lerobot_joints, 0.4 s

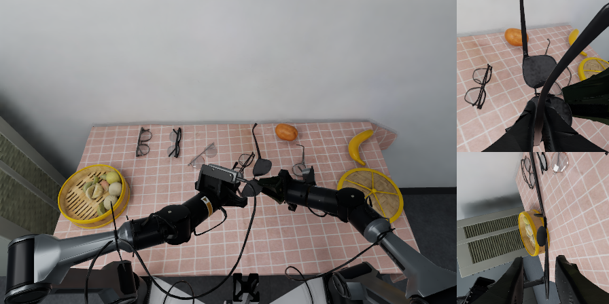R joints 16 62 -29 87 41 -12, 230 -79 232, 44 81 -40, -28 -30 -91, 25. L joints -68 68 -49 60 29 -90, 219 3 280, 67 -57 -48, -49 -82 29, 6. Camera -121 19 923, 56 0 -83, -1 -100 -1
{"right_j1.pos": 16.4, "right_j2.pos": 61.9, "right_j3.pos": -29.3, "right_j4.pos": 86.8, "right_j5.pos": 40.5, "right_j6.pos": -11.8, "right_grip.pos": 26, "left_j1.pos": -67.8, "left_j2.pos": 68.1, "left_j3.pos": -48.8, "left_j4.pos": 59.7, "left_j5.pos": 29.5, "left_j6.pos": -89.8, "left_grip.pos": 6}

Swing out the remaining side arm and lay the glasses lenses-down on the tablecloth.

{"right_j1.pos": -0.4, "right_j2.pos": 53.0, "right_j3.pos": -30.2, "right_j4.pos": 72.1, "right_j5.pos": 51.4, "right_j6.pos": -3.4, "right_grip.pos": 26, "left_j1.pos": -67.6, "left_j2.pos": 68.2, "left_j3.pos": -49.3, "left_j4.pos": 59.7, "left_j5.pos": 29.0, "left_j6.pos": -88.8, "left_grip.pos": 2}
